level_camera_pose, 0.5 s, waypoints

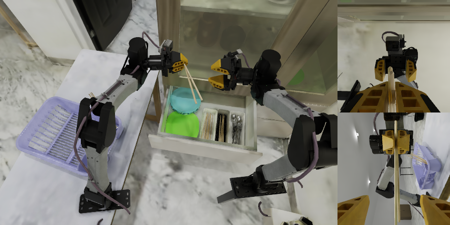R 147 570 464, -100 0 10, 0 100 -1, 62. L 46 576 528, 100 1 2, 1 -100 2, 5. Camera 860, -2 88 47, 100 2 0
R537643366400500510500600499062 L512644382600501502501400502005

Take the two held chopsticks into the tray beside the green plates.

R537643367401500510500600498062 L514645382600500501500400503000
